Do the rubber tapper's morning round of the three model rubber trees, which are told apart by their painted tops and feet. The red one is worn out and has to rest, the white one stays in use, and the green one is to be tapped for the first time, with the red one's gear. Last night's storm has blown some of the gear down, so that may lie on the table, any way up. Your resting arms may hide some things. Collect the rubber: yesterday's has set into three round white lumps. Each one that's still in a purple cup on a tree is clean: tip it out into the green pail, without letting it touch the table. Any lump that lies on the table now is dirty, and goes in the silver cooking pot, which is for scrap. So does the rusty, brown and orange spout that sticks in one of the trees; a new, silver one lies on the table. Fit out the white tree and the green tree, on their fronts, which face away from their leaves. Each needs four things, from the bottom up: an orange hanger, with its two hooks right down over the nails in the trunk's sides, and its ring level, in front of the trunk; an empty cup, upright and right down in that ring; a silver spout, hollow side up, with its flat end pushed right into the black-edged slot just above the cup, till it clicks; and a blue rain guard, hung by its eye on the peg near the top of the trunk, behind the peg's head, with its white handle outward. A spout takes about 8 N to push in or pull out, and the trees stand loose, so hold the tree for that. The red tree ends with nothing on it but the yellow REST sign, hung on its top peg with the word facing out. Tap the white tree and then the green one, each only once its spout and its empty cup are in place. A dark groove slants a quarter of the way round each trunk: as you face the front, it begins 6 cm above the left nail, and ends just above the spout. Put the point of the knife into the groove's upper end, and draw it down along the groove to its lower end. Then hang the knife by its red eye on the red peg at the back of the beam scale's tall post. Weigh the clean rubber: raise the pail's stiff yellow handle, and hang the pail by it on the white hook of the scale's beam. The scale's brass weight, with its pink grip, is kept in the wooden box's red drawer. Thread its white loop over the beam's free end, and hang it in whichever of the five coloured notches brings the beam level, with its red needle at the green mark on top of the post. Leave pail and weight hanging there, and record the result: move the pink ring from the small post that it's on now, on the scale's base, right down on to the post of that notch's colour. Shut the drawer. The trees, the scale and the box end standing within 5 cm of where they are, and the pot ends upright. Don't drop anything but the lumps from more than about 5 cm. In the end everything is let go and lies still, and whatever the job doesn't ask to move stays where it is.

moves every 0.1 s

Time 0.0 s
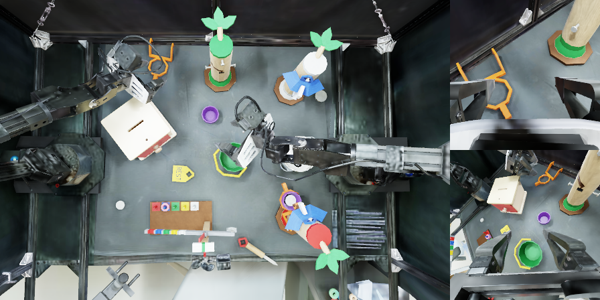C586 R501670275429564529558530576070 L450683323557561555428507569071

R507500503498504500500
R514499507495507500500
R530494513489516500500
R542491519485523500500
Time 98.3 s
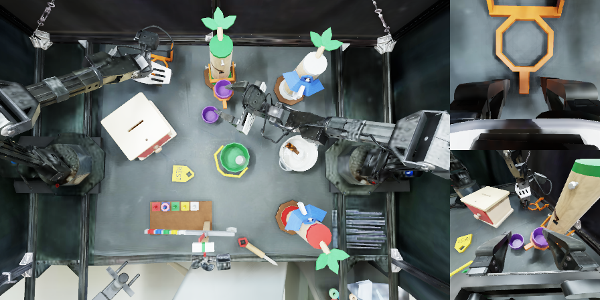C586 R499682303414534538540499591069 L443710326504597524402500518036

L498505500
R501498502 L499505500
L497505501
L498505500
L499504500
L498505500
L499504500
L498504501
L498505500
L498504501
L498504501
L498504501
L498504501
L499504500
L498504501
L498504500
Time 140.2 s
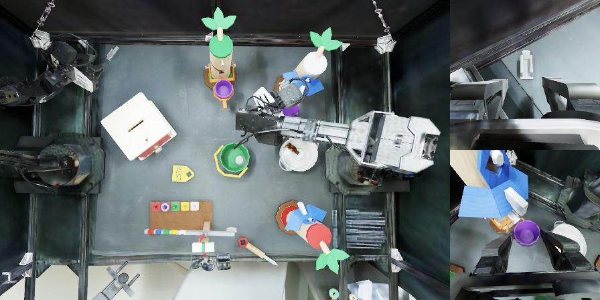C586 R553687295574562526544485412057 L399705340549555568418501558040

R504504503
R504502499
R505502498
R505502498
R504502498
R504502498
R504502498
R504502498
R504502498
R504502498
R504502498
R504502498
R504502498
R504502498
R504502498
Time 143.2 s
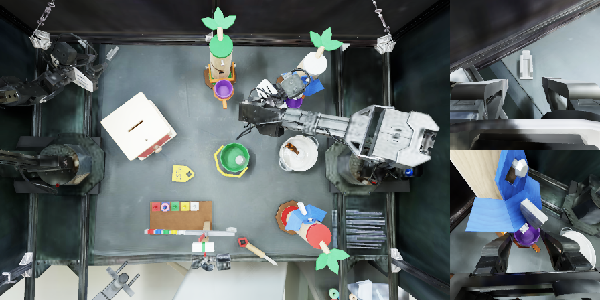C586 R556688301575560527545483412057 L399705340549555568418501558040

hold
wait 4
R500501499501500499490
R500503497503499498490
R500505498505499497490
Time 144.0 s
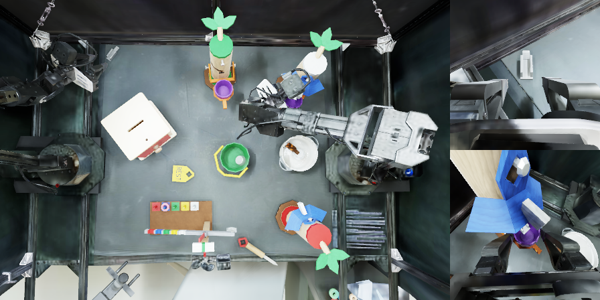C586 R557689301576559528545484412057 L399705340549555568418501558040

R499506498507500497490
R499506498508500497490
R500506497508500497490
R500505498508499497490
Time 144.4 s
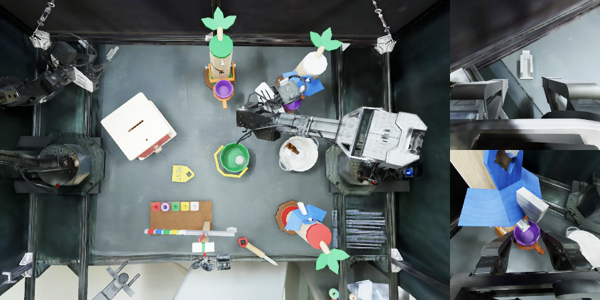C586 R556691302578554533544491411057 L399705340549555568418501558040

R499505498508499497490
R499504499507499498490
R499502499506500498490
R500501499503500499490
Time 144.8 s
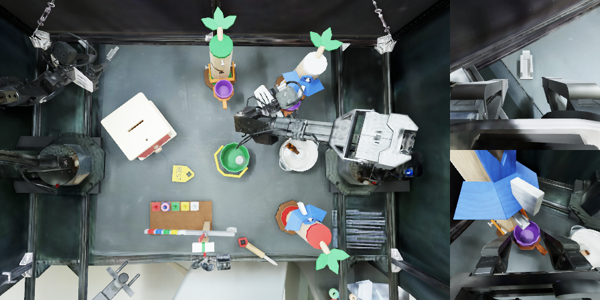C586 R556693302579550537544496410057 L399705340549555568418501558040

R500500498
hold
hold
hold
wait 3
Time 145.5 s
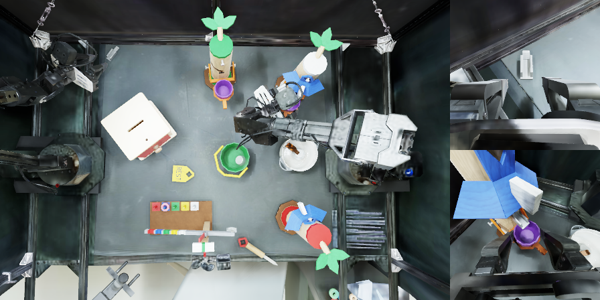C586 R556693302579549537544497410057 L399705340549555568418501558040

hold
hold
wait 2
R500500501500500500514
R501500502500500500514
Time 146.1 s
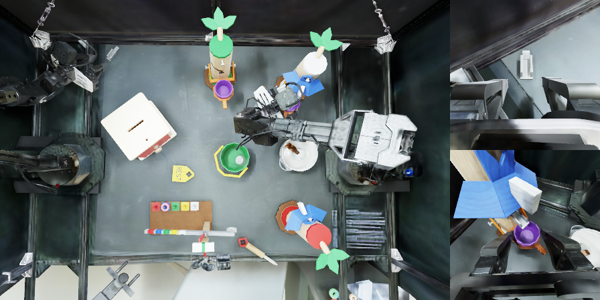C586 R556693301579549538545497411064 L399705340549555568418501558040

R501499502500501500511
R501499502
R497499499500500501500
R493498497
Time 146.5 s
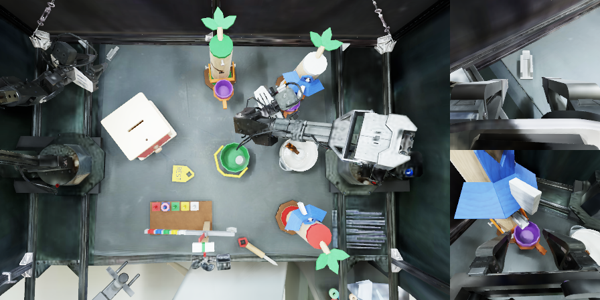C586 R556693301579549538545497410069 L399705340549555568418501558040

R484492493
R474486489
R476487490
R482491492
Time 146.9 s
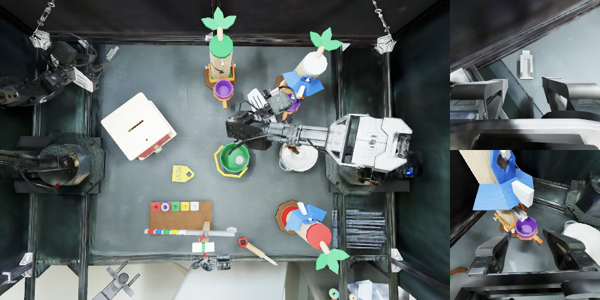C586 R550689298579549538544498410069 L399705340549555568418501558040

R490495497
R494498499
R496500500
R496500500
R496500500
R495500500
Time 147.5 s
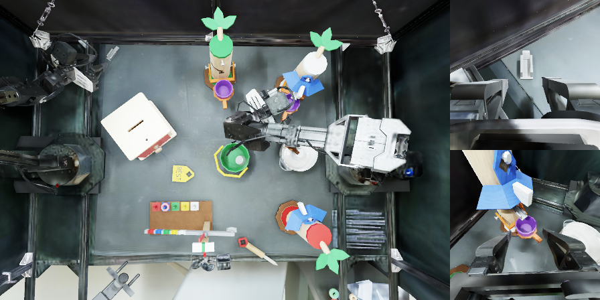C586 R549688298579549538544498410069 L399705340549555568418501558040

R495500500
R498501501
R498501500
R498500501
hold
R498501500
R498501500
R498500500
R498500501
R498500500
R498500500
R498500500
R498500501
R498500500
R498500500
R498500501
R498500500
R498500501
R498501500
R498500501 L505506505
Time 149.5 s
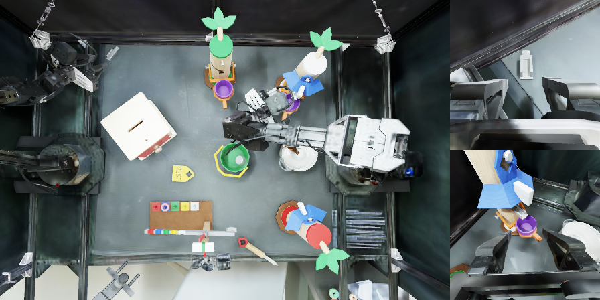C586 R549688298579549538544498410069 L398705340548555568418501557040

R498501500 L510512510
R498501500 L515515515
L519513520
L514510518
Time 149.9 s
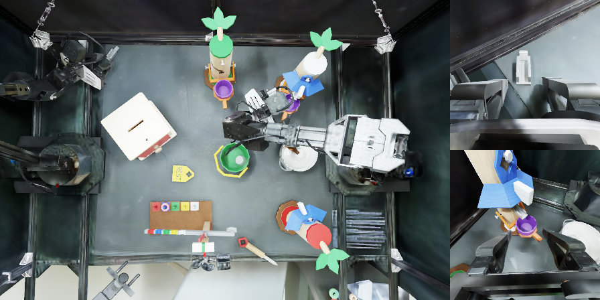C586 R549688298579549538544498410069 L403710344549555568418501558040

L510507515
L504505510
L503504504
L502504501
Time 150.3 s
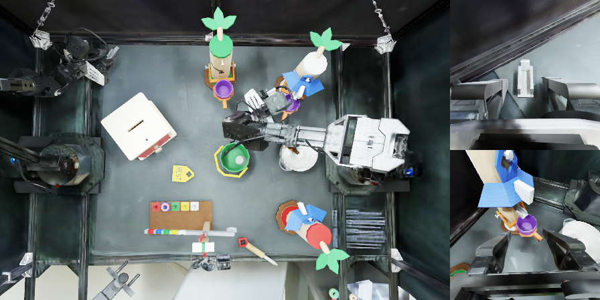C586 R548688298578550538544498410069 L404710347549554569418501557040

L502503500
L501504501
L501504500
L501503501
L502503500
R496494502500496502500 L501503500500501501468
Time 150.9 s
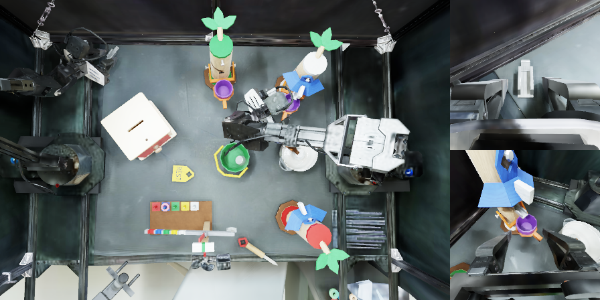C586 R548688298578550538545498411069 L404710348548554569418501557034

R492489505500492504500 L499502500500499500468
R481479512502482510500 L502503498499500500480
R473470518504474514500 L503503498499501500491
R466461525506466517500 L503502498499501500491
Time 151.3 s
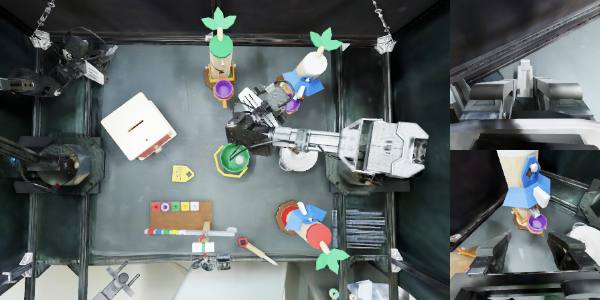C586 R541681303561557555564505424069 L403710348548553570417501556017

R464458531508462518500 L503503498499501500491
R467455538509459518500 L503503498
R473455543510459516500 L503503498
R478456543511458513500 L503499497
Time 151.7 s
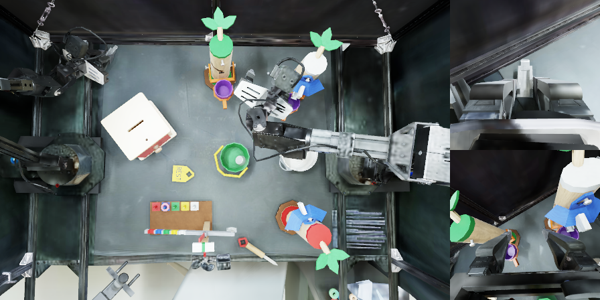C586 R528667315513559580590527466069 L403710348548553570417501556017

R483459543512458511500 L503495497
R485464536514457507500 L502484499
R487469530515456504500 L502474501
R487478521515456498500 L507472503
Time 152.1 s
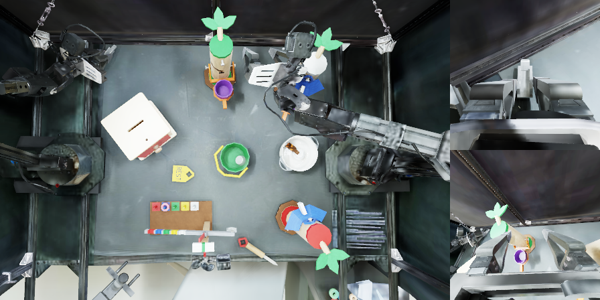C586 R522654329464545582591536520069 L403706347548555569417503555017

R487484514514456494500 L511477502501502502490
R488492508514457489500 L524479501498502503490
R490496505513458486500 L536478500495501505490
R497502499511458483500 L549477498494500506490
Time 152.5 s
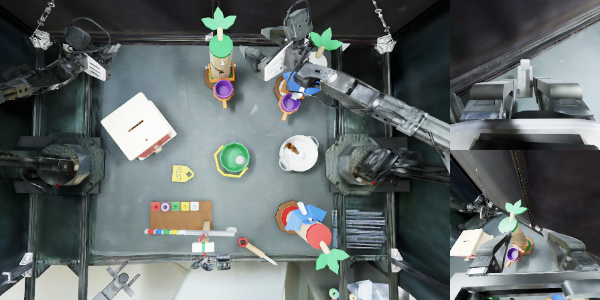C586 R518651332431540561571516569069 L411701346545562565416504554017

R500502496510458482500 L557476494494499507490
R510505494507459481500 L561475491495497507490
R516506492504459481500 L562475488496496507490
R522507490501461481500 L564478483497494507490
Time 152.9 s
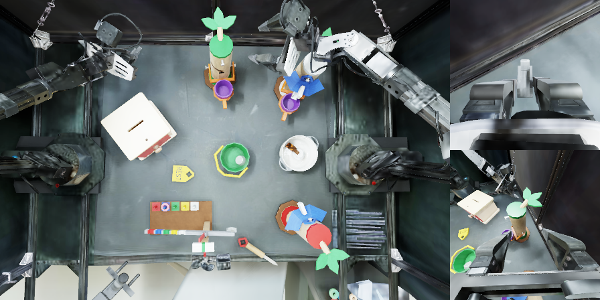C586 R521652330420554525528496596069 L431696341536572560413503549017

R526506489499463482500 L564480481498492507490
R524504490497470485500 L566478478503492508490
R522502491496476488500 L566479474505491507490
R515500494497483493500 L570478467508488505490
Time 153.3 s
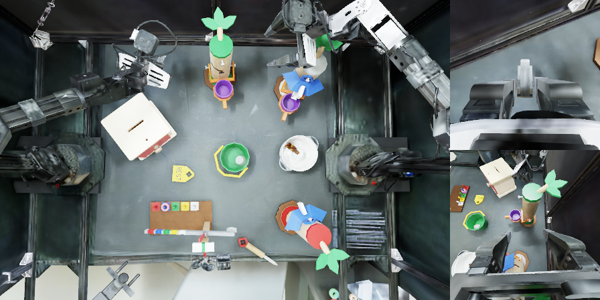C586 R528654327428569496491496600069 L453691332521575563407495536017

R511500496497489496500 L571477463509486504490
R505499499498495499500 L572476459512485502490
R502498500 L571477456514483500490
R501498501 L567478459515483496490
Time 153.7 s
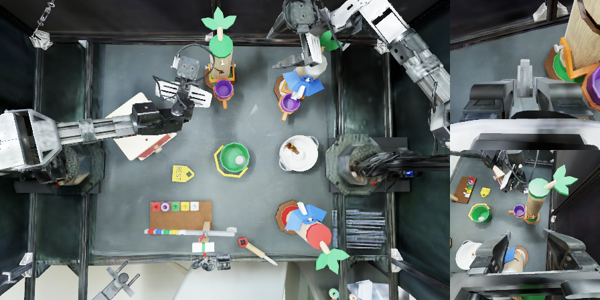C586 R530655326430571490483498599069 L477687317505567574402489516017

R500498502 L561481462515484494490
R499497499 L553482471515486493490
R499498497 L546484478514486492490
R499498498 L537485486512489491490
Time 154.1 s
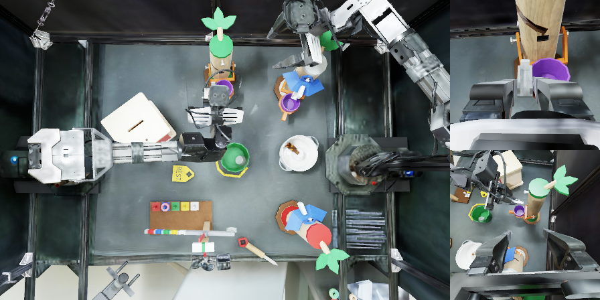C586 R530655326430571490483498599069 L494685307494556583400494496017

R499497498 L530485491510491492490
R500499498 L521486496508495494490
R501500498498500500500 L514487498506497495490
R500499497 L509487499504498496490
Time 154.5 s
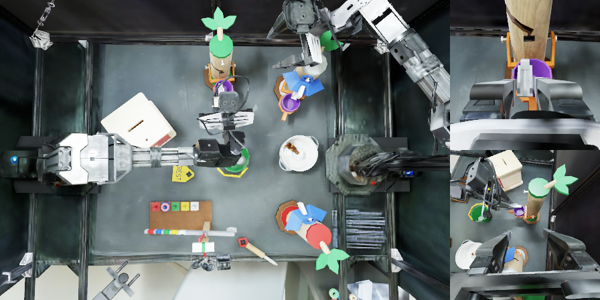C586 R530655326431571490483497599069 L499685306489550586401498488017

R500499498 L507486498503500496490
R499498499 L506486498503500497490
R499498499 L506486497503501497490
L506486498503501497490
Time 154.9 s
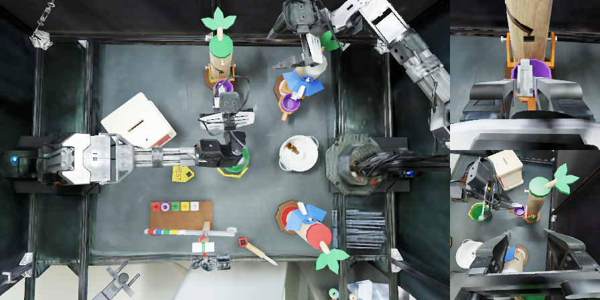C586 R531655326431572490483498599069 L499685306488550586401498487017

R499498499 L506486498502501497490
R499498499 L506486498502501497490
R498498499 L505487498502501497490
R499498500 L506486498502501497490
R498498499 L506486498502501497490
R499498500 L506486498502501497490
R499498500 L505486498502501497490
R499498499 L506486498502501496490
R499498499 L505486498502501497490
R499499499 L505486498502501497490
R499498500 L505486498502501497490
R499498499 L505486498502501497490
R498498499 L505487498502501497490
R499498499 L505486498502501497490
R499498500 L505486498502501497490
R499498499 L505487498502501497490
R498498499 L505485498502501497490
R499498499 L504485499502500497490
R498498498 L504486498502501497490
R499499499 L505486498502501497490
R490495500501498502500 L505486498502501497490
R482492501504495502500 L504485498502500497490
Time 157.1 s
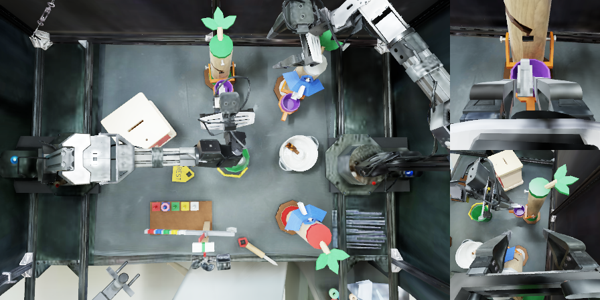C586 R530654326431572490482496598069 L500685306489550586401499488017

R463485503509489503500 L504486498502500497490
R448480505513484504500 L505486498502501497490
R438476505516482506460 L505486498502501497490
R435475505517481506460 L505486498502501497490
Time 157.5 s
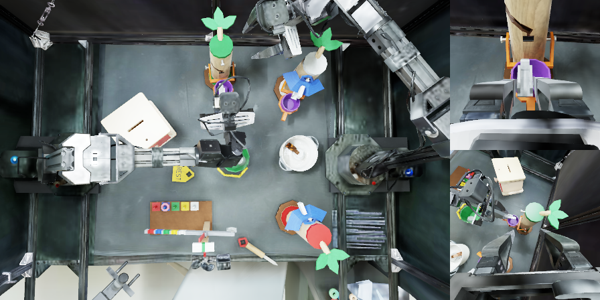C586 R512648328430571489464479591046 L500685306488550586401499487017

R445480504515484505460 L505486498502501497490
R455485502513487504463 L506485498502501497490
R472495502509490503475 L505486498502501497490
R483501503505493501493 L505486498502501497490
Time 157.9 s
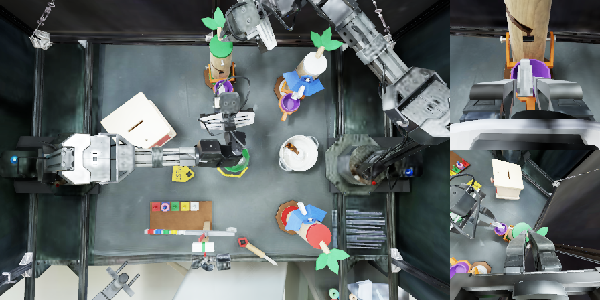C586 R497645329430571489451464580000 L500685306488550586401499487017

R492500502502497501500 L505486498502501497490
R496499500 L505486498502501497490
R498496499 L505485499502501497490
R498496499 L505486498502501497490
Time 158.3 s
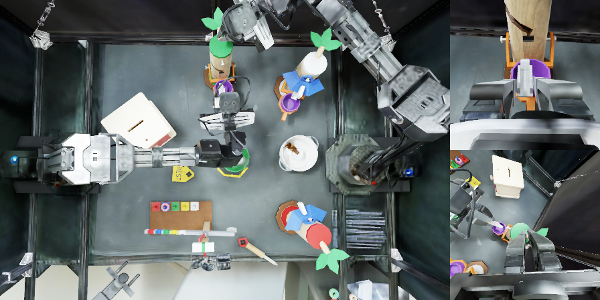C586 R496646330431571488449463578000 L500685306489550586401499488017

R498495499 L504486498502501497490
R498496499 L505485498502501497490
R498495499 L505485498502501497490
R498496498 L505486498502501497490
R499497499 L505485498502501497490
R499498499 L505485498502501497490
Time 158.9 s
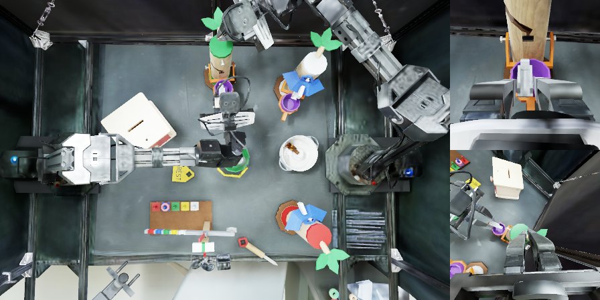C586 R496645330430570488450463578000 L500685306489550586401499488017

R500498499 L505485498502501497490
R499498500 L504486498502501497490
L505485498502501497490
L505485498502501497490
L505485498502501497490
L504485498502500497490
L505485498502501497490
L505486498502501497490
L505486498502501497490
L505486498502501497490
L506485498502501497490
L505486499502501497490
L505485498502501497490
L505486498502501497490
L505485498502501497490
R503504500 L503481505502501497490
R505507500 L502477513502501496490
R505514501 L502474516503501496490
R505518501 L501470519503501496490
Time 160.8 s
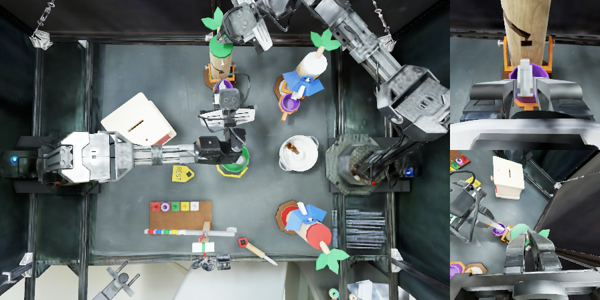C586 R496648330430570487449463578000 L500685309489550586401499488017

R505518501 L501473513503501496490
R505516501 L502475506502501496490
R506515501499501499500 L503479502502501496490
R507517501498501497500 L502479502502501497490
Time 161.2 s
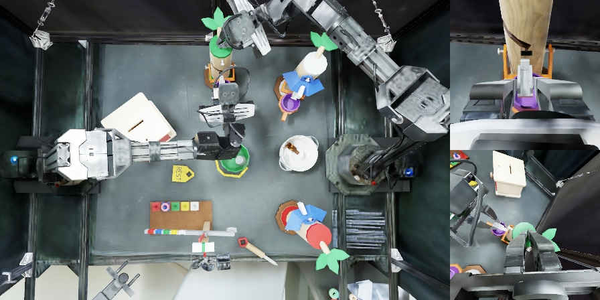C586 R496653330430570487449463578000 L500683311490550586401500489017

R507521499498500495500 L503482500502501497490
R507527497497500494500 L502485499
R508535497496499492500 L503484499502501497490
R510543497495499490500 L503485499502501498490
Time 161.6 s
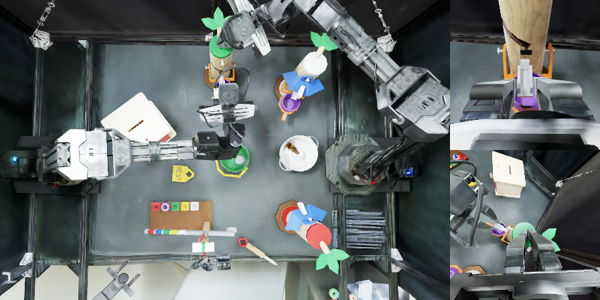C586 R496653330429569487450463578000 L500684311490550586401500489017

R510547497495499490500 L503483500502500497490
R511552497494499489500 L502484499502500497490
R511551497494499488500 L504483500502501497490
R511551497494499488500 L503484500502501497490
R511550498494499489500 L503484499502501497490
R511552498494499488500 L502483500502500497490
R511551497494498488500 L502483500502500497490
R511551497494498488500 L503483500502500497490
R511551497494499488500 L504483500502501497490
R511551498494499488500 L503484500502501497490
R511551498495499488500 L503483499502500497490
R511551498494499488500 L503483500502500497490
R511551498494499488500 L503483500502501497490
R511550498495499488500 L504483500502501497490
R511551498494499488500 L503483500502500497490
R511551497494499488500 L503483500502500497490
R511551497494499488500 L504483500502501497490
R511551498495499488500 L504483500502501497490
R511551498495499488500 L504483500502501497490
R511551498494499488500 L503483500502500497490
R511550497494499489500 L503483501502500497490
R511551498494499488500 L504483500502501497490
R511551498494499488500 L504483500502501497490
R511551497494498488500 L503482501503501497490
R511551498494499488500 L503484500502501497490
R511551498494499488500 L503483500502500497490
R511551498495499488500 L503483500502500497490
R511551497494498488500 L504482501502499496490
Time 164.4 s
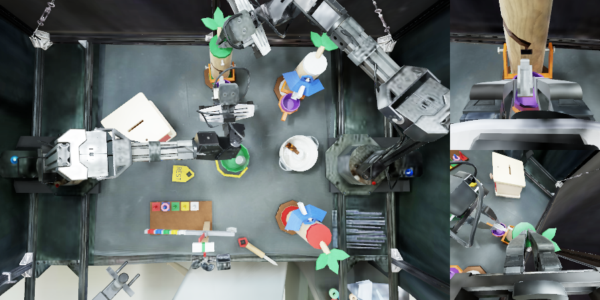C586 R496653330429569487450463578000 L500684311490550586401500489017

R511550498494499489500 L506484503502499495490
R511551498494499488500 L506481505502499495490
R511551497494499488500 L505482506502498495490
R511550498495499489500 L505483504502498495490
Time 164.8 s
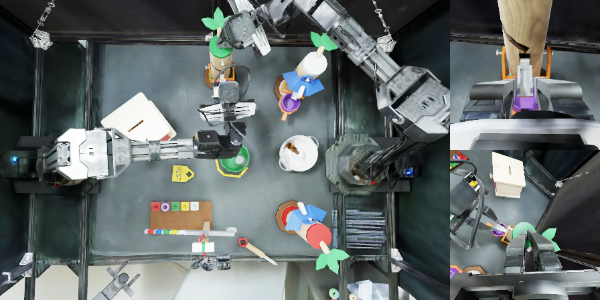C586 R496653330429569487450463578000 L500682312490550586401502488017

R511551498495499488500 L505485503502499496490
R511551497494499488500 L504485502502500497490
R511552497494498488500 L503486502502500497490
R511551498495499488500 L503486501502500497490
R510551497494499489500 L503486502502500497490
R511551498495499488500 L503486502502500497490
R511551498494499488500 L503486502502500497490
R511550498495499488500 L503486502502500497490
R511551498495499488500 L503486502502500497490
R511551498495499488500 L503486501502500497490
R511551497494498488500 L502486502502499497490
R511551497494499488500 L503485502502500497490
R511551497494498488500 L503486502502500497490
R511551498495499488500 L503485503503500497490
R511551498495499488500 L503485502502500497490
R511551498495499488500 L503486501502500497490
R511551498495499488500 L503486501502500497490
R511551498494499489500 L503486501502500497490
R511550497495499488500 L503486502502500497490
R511551497494498488500 L503486501502500497490
R511551498495499488500 L503485502502500497490
R511551497494499488500 L502486502502500497490
R511551498495499488500 L503486501502500497490
R511551498495499488500 L502486502502499497490
R511551498495499488500 L501486503503500498490
R511551497494499488500 L500489503503500499490
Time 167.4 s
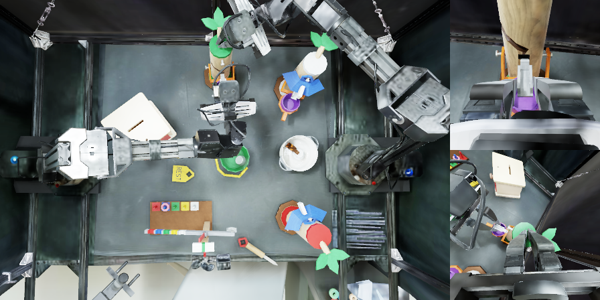C586 R496653330429569487450463578000 L501682312490550586401503487017

R511551498494499489500 L500488503
R511551498494499488500 L500488503
R511551497495498488500 L501488503
R511551498495499488500 L500488503
R511551497494499488500 L501488503
R511551497494499488500 L501488502
R511551498495499488500 L501488502
R511551498495499488500 L501488503
R511550498495499489500 L501489502
R511550497495498488500 L501488502
R511550498494499488500 L501488502
R511551497494499488500 L501488503
R511551497494498488500 L501488503
R511551498495499488500 L501488502
R511550498495499488500 L501488502
R511552498494499488500 L501488502
R511550497494498488500 L501488502
R511551497494499488500 L501488502
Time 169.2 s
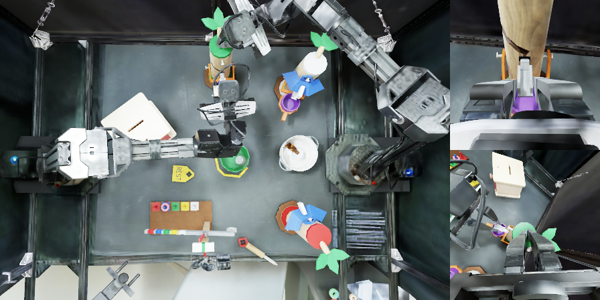C586 R496653330429569487450463578000 L500682313490549586401502487017

R511551498495499488500 L502489501
R511551498495499488500 L502491500
R511550497495498489500 L501491501
R511551497494499488500 L502491500
R511551497494499488500 L502491500
R511551498495499488500 L502491501
R511551497495498488500 L501492501
R511551498494499488500 L501495500500500499490
R511551497494499488500 L502497498499500499490
R511551498495499488500 L502496498
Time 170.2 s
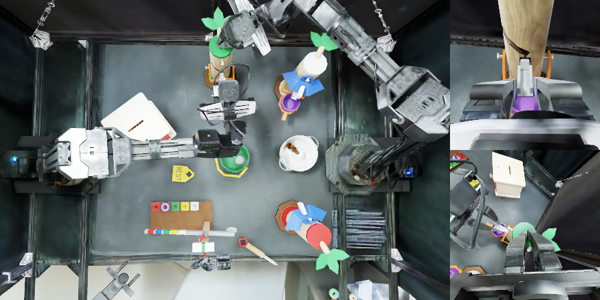C586 R496653330429569487450463578000 L500682313490549586401502487017

R511551497494498488500 L501496499
R511549497495498489500 L502495499
R511551497494498488500 L502496499
R511551498494499488500 L502496499
R511551498495499488500 L502495500
R511551497494498488500 L502496500
R511551497494499488500 L502496500
R511551498494499488500 L502496500
R511551498495499488500 L502496499
R511551498495499488500 L502495500
R511551498495499488500 L502496499
R511551497494499488500 L502496499
R511551498495499488500 L502496499
R511551498495499488500 L502495500
R511551498495499488500 L502496500
R511551498494499488500 L502496500
R511551498495499488500 L502496500
R511551497495498488500 L502496500
R511550498495499489500 L501496500
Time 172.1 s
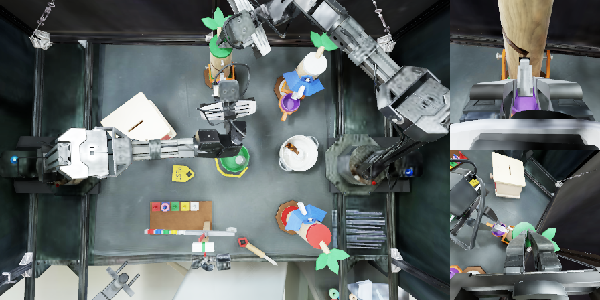C586 R496653330429569487450463579000 L500681312490550586401503487017

R511551497494499488500 L501498500
R511551497495498488500 L501497499
R511551498495499488500 L500498500
R511551497494499488500
R511551498495499488500 L501497499
R511551497495498488500 L500497502
R511551497494498488500 L500497505499500499490
R512550498495499488500 L500498506
R511550497495499488500 L500499508499500500490
